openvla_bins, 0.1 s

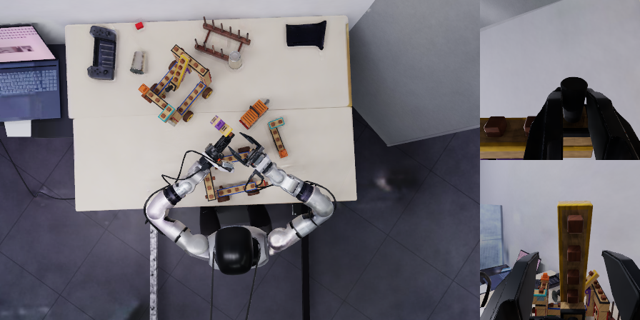R -10 -56 1085, -74 -62 -28, 65 -76 -4, 51. L -35 -83 1192, 66 -75 -3, -19 -21 96, 17. Camera 1505, 0 -5 -100

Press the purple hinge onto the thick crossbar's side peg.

127 126 128 128 128 128 157 128 128 128 128 128 128 0
